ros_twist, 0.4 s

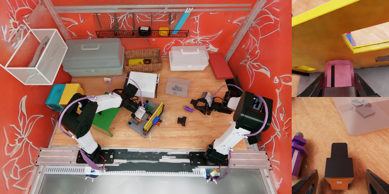R 326 -292 17, 44 75 -50, 87 -50 2, 58. L 211 16 67, -26 -78 -57, -77 52 -37, 34. Camera -117 12 845, 51 3 -86, 2 -100 -2

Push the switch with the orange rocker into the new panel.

right_twist: {linear: {x: 0.001, y: -0.001, z: -0.001}, angular: {x: -0.01, y: 0.00, z: 0.00}}
right_gripper: {position: 0.058}
left_twist: {linear: {x: 0.000, y: 0.000, z: 0.000}, angular: {x: 0.00, y: 0.00, z: 0.00}}
left_gripper: {position: 0.000}
